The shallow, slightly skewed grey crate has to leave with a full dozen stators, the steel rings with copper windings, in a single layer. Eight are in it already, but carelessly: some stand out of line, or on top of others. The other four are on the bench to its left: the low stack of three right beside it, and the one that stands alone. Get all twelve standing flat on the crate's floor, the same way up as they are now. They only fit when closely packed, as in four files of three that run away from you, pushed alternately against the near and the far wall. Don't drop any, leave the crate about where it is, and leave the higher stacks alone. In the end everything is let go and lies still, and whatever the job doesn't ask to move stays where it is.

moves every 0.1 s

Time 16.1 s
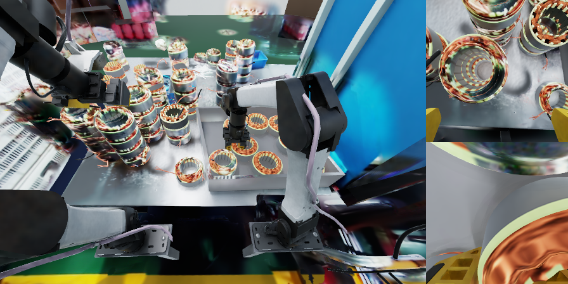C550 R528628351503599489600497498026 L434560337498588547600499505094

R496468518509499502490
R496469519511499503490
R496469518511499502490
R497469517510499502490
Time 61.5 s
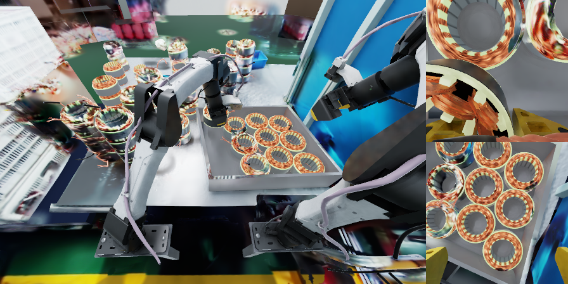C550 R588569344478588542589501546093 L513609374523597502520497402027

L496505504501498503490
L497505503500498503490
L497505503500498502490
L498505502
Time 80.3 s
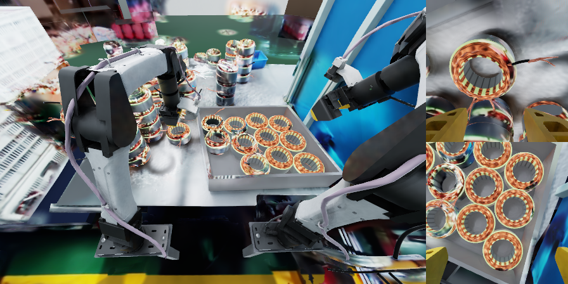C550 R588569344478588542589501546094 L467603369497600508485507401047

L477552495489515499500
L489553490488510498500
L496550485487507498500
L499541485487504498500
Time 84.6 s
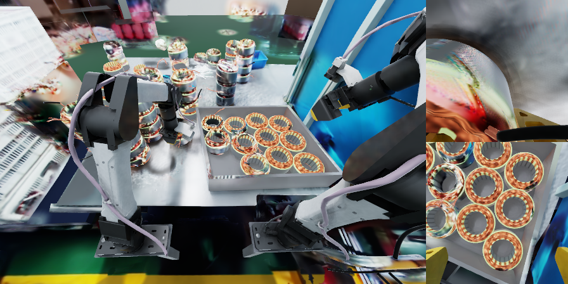C550 R588569344478588542589501546094 L462632366499600498475498403025

L500466503
L500449503
L501433508505501500490
L504420520512501498490
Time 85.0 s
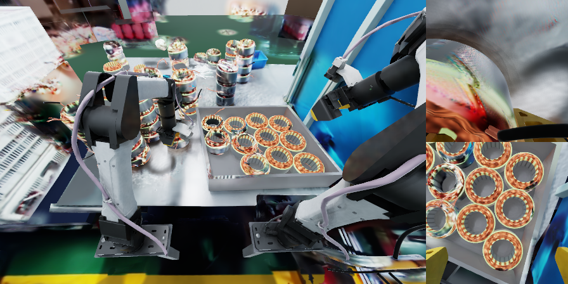C550 R588569344478588542589501546094 L461626359496598482475482405025

L506416531518501497490
L507417531520501496490
L505429524518501496490
L504439517515501497490
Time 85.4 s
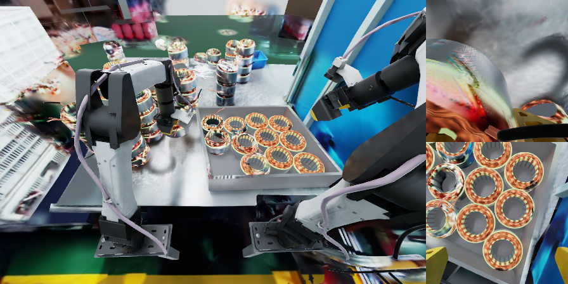C550 R588569344478588542589501546094 L461614363497599486475485404025

L503449515514501497490
L504455516515501497490
L504460516515501497490
L503461515514501497490
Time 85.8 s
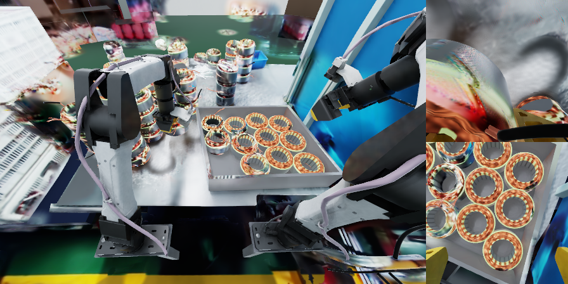C550 R588569344478588542589501546094 L461611363497599486475485404025

L503461515514501497490
L503461515515501497490
L503463514514501497490
L502467509511501498490
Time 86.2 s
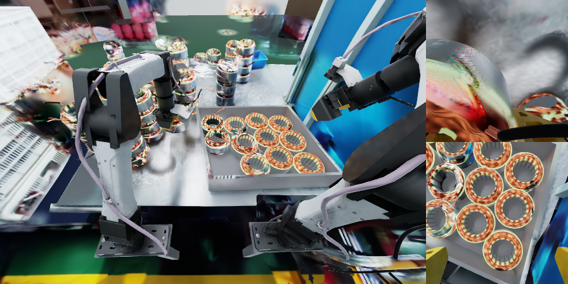C550 R588569344478588542589501546094 L462609366497599490475490404025

L502471506510500498490
L501475503508500498490
L501481501506500499490
L501488500504500499490
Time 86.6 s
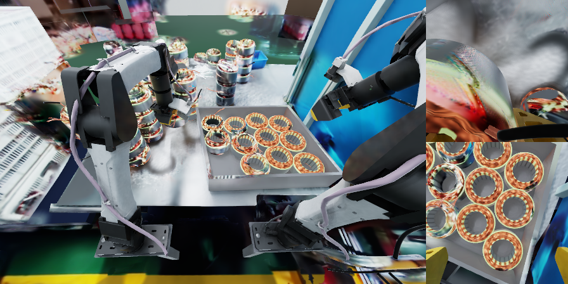C550 R588569344478588542589501546094 L462602366499600497474496403025

L501496501
L501502501
L501504501
L500504501
L503495499499499500490
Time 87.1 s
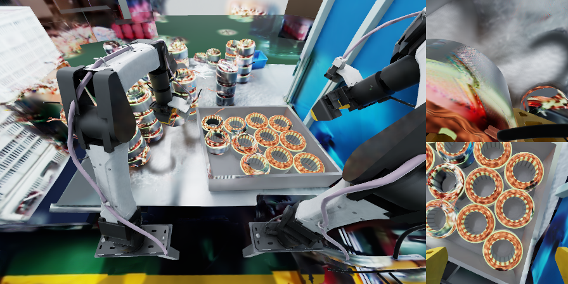C550 R588569344478588542589501546094 L462601366499600498474498403025

L505487497499498500490
L517485491500493500490
L529491486500489500490
L545497474500482500490
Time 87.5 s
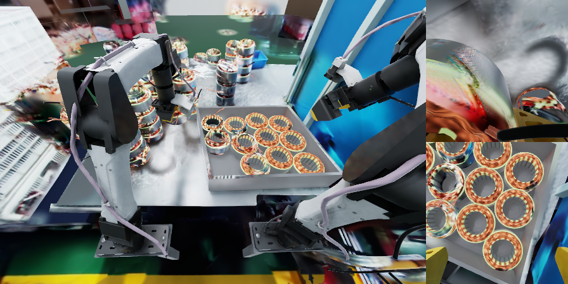C550 R588569344478588542589501546094 L467597364498600498479498402025

L555498463499476499490
L558500454499471499490
L557503452498468499490
L555507454497465500490
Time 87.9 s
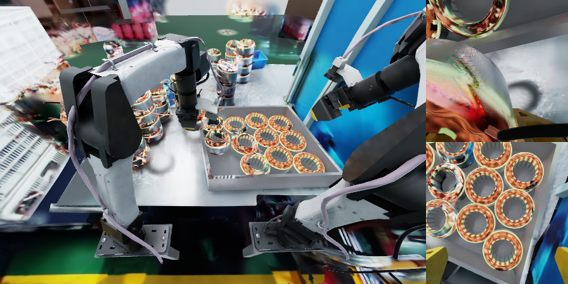C550 R588569344478588542589501546094 L488594352500600500499500400025

L552509455496464501490
L551511456497463502490
L551511456497463503490
L549510458498463504490
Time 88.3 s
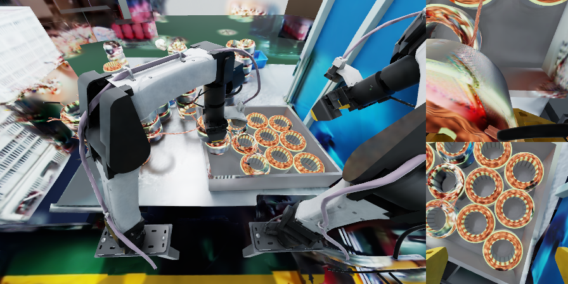C550 R588569344478588542589501546094 L509594337502600499527498404025

L548510460498463504490
L541516470499466505490
L536524479499470506490
L522543491498477509490
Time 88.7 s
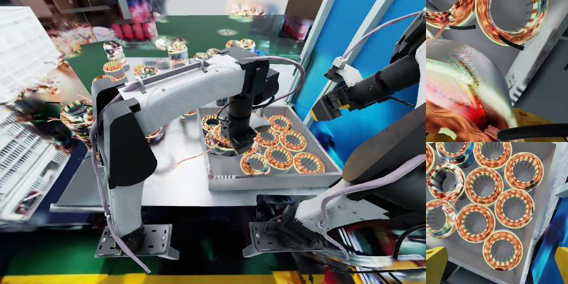C550 R588569344478588542589501546094 L523592325506600499549496413025

L512557499498482510490
L500557503499488511490
L489556501497493514490
L485546499497496515490
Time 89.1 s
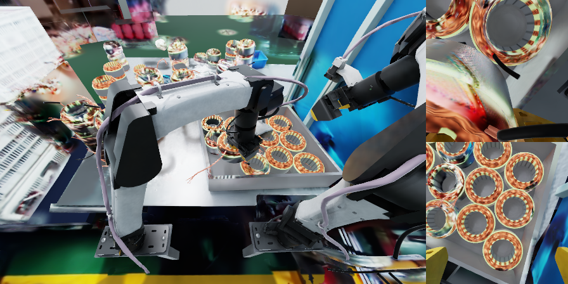C550 R588569344478588542589501546094 L529601324508600500560495420025

L488538500498497513490
L489532501499498512490
L488532501499499512490
L488532500499499513490
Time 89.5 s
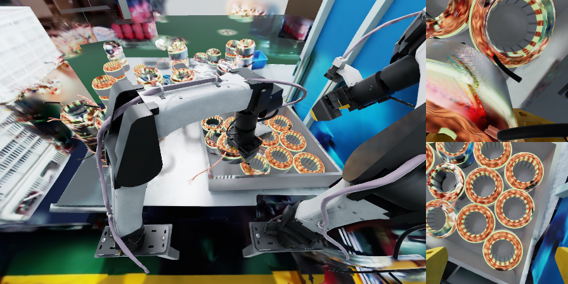C550 R588569344478588542589501546094 L529602325508600500561495421025

L488531500499499513490
L489527501499499511490
L491519501499499508490
L494508502500499505490
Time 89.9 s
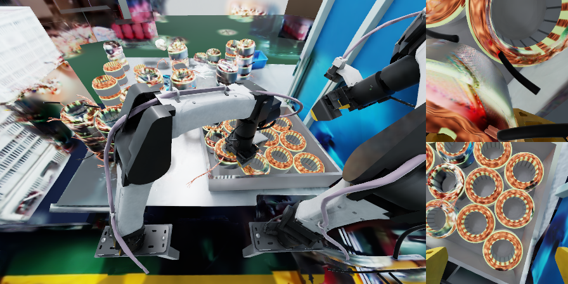C550 R588569344478588542589501546094 L527609324499600497561499421025

L497500503
L499498502
L500498502
L501498501
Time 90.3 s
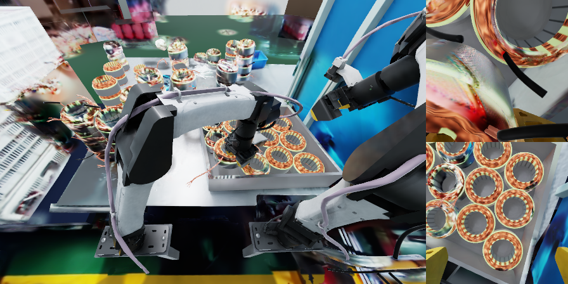C550 R588569344478588542589501546094 L526610325497600498562500421025

L501498501
L493500499
L485502498
L474504495
L468500493
L475495496502501496490
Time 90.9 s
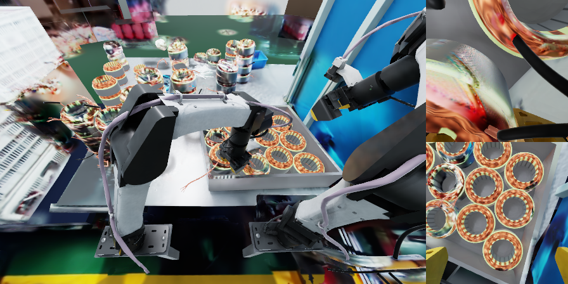C550 R588569344478588542589501546094 L521616323495600496561500421025

L483494500503501495490
L486501501
L488509503
L494513509
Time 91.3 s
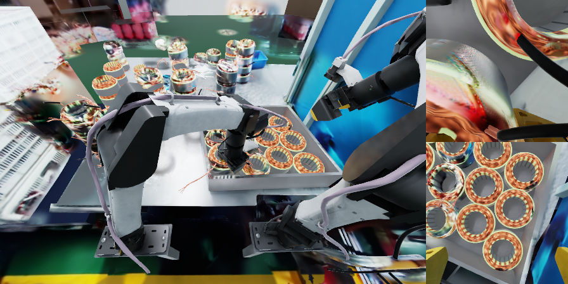C550 R588569344478588542589501546094 L521617323499600498561499421025

L499516515
L500522519
L501527522
L501525519
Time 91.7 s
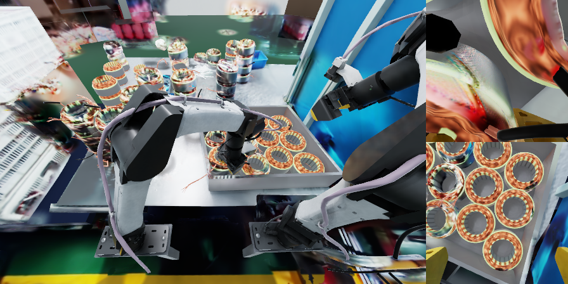C550 R588569344478588542589501546094 L521625326497600495561498421025

L501520517
L501516517504500498490
L497517516504500500490
L492514514504501502490
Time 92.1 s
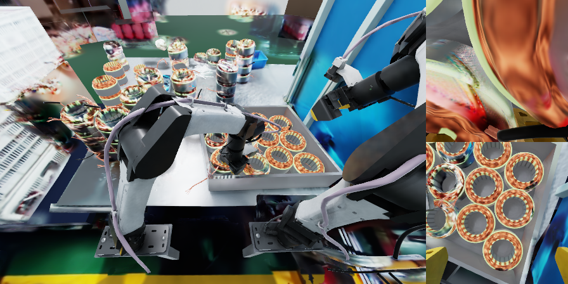C550 R588569344478588542589501546094 L523628327500600495562496422025

L490514514504501502490
L490514514504501503490
L490514513503501503490
L489513513503502503490
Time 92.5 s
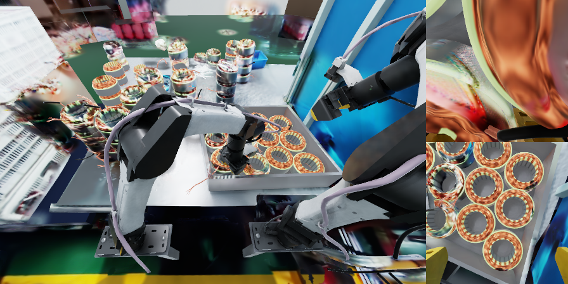C550 R588569344478588542589501546094 L524628327500600495562496422025

L489513513503502503490
L489514513503502503490
L489514513503501503490
L495507507502501502514
L500500500500500500511
L500500501500500500509
L502502497
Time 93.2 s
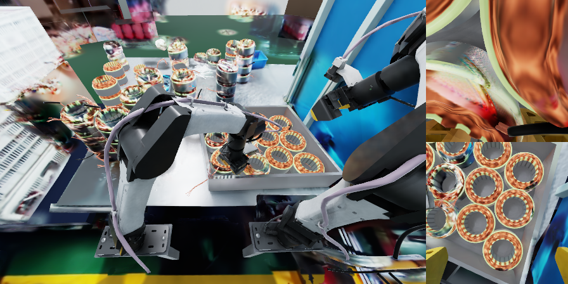C550 R588569344478588542589501546094 L523628328499600498562499422036

L501493497
L501484496
L498473496498499498500
L495467496
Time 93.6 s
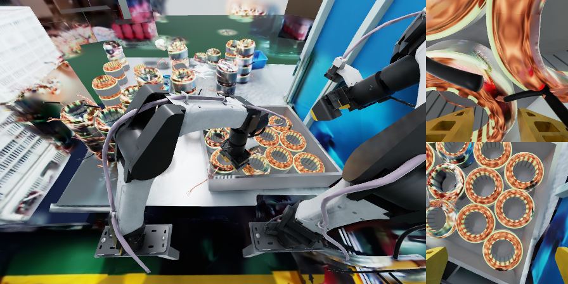C550 R588569344478588542589501546094 L524620329499600500562500422036

L480468496499498497510
L468473497499498496510
L448476495498497496518
L434480491497498498513
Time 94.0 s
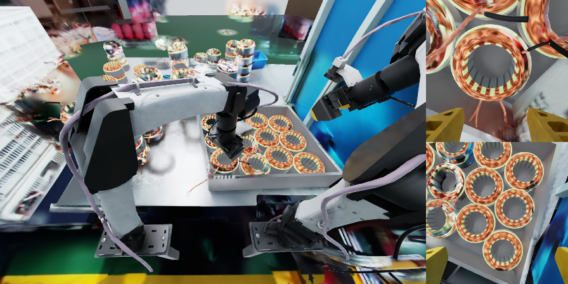C550 R588569344478588542589501546094 L513603331506599509566503425055

L430481489496499498519
L431480489496500497514
L436483489496501497518
L442486489495502496512
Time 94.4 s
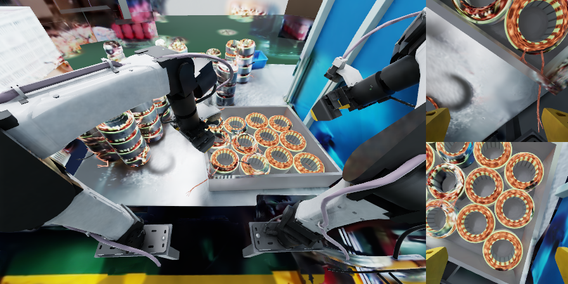C550 R588569344478588542589501546094 L488588331508598517572506431080

L454492489494503496513
L464497489493504496508
L479504489492506496506
L490507491492506495500
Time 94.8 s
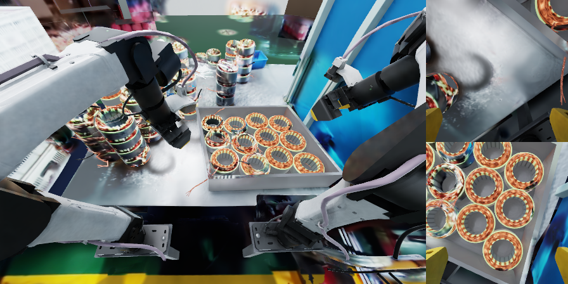C550 R588569344478588541589501546094 L473582330506598520574509433092

L501510493492506494500
L507512493492505494500
L510513493492505494500
L510513493492504494500
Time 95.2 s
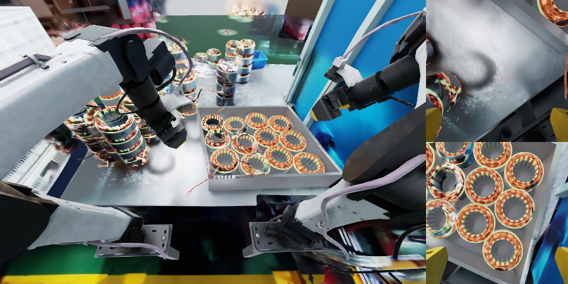C550 R588569344478588541589501546094 L471581330507598520572509431092

L510513493491504494500
L510513493491503494500
L509513494492503495500
L508513494492502496500
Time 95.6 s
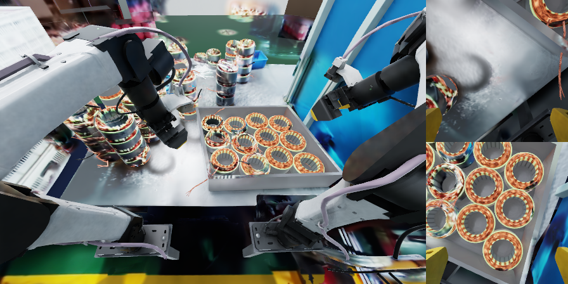C550 R588569344478588541589501546094 L473582329511598518571505430092

L505512495493501498500
L503509497495500499500
L501504498
L500502499
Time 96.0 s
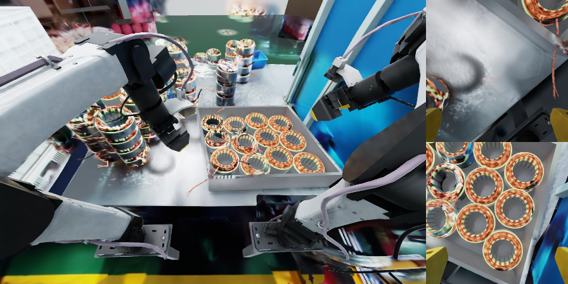C550 R588569344478588541589501546094 L474584328513598513570500429092

hold
hold
hold
hold
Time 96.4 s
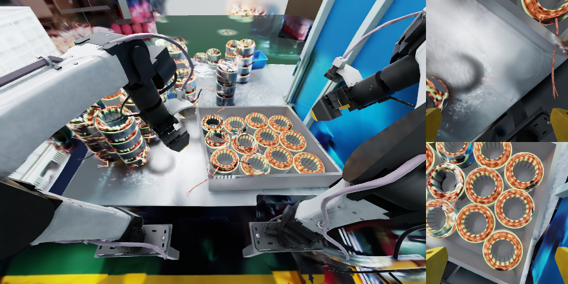C550 R588569344478588541589501546094 L474584328513598512570500429092

hold
hold
hold
hold
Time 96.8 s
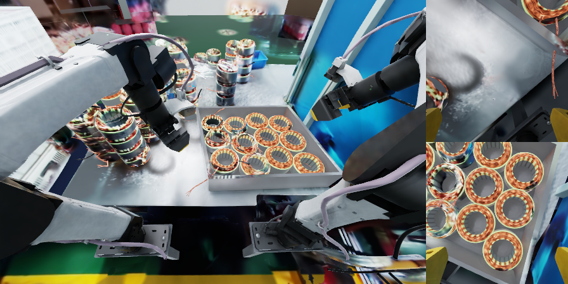C550 R588569344478588541589501546094 L474584328513598512570499429092

hold
hold
hold
hold
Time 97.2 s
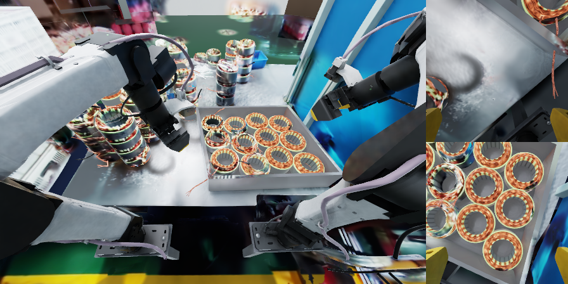C550 R588569344478588541589501546094 L474584328513598512570499429092

done
